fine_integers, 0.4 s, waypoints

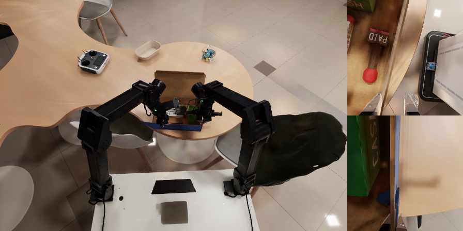R 309 -160 66, -8 1 -100, -11 -99 0, 5. L 303 20 105, -9 -41 -91, -98 -10 15, 22. Camera -145 12 875, 53 -3 -85, -5 -100 1
30861,-15957,6580,-31311,1709,1201,499,30268,1952,10505,20623,-18109,2884,2203

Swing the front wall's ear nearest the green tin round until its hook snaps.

31046,-15938,6381,-31312,1774,1086,0,30390,1774,10428,26188,-6163,56,2192
